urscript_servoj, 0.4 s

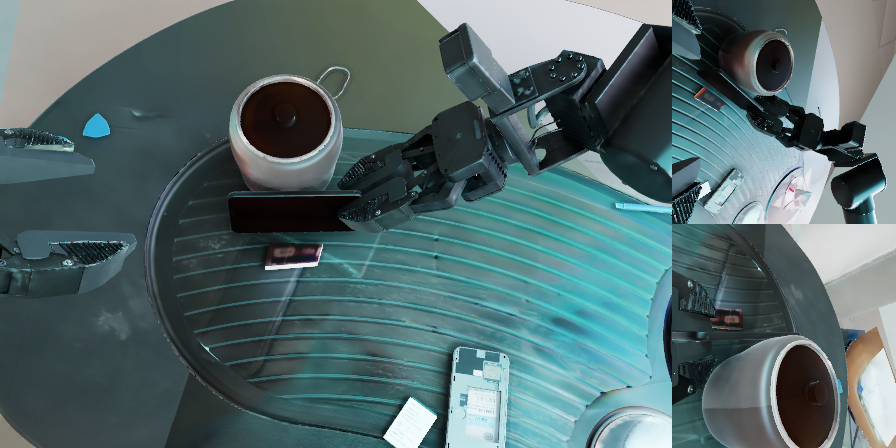R joints -89 -49 109 -89 -69 9 51, 439 -53 60, -16 82 -55, 97 2 -25, 8. L joints -16 74 2 -132 94 58 -17, 372 139 216, 29 -79 -55, -82 -50 28, 82. Camera 151 0 708, 38 -5 -92, -2 -100 5
servoj([-1.5550, -0.8523, 1.9058, -1.5611, -1.1956, 0.1569, 0.8862]) # right
rq_move(230) # right
servoj([-0.2836, 1.2969, 0.0416, -2.3020, 1.6431, 1.0119, -0.3035]) # left
rq_move(0) # left

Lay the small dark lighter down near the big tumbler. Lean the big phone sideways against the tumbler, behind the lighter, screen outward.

servoj([-1.5305, -0.8362, 1.9076, -1.5262, -1.1857, 0.1299, 0.8959]) # right
rq_move(255) # right
rq_move(1) # left
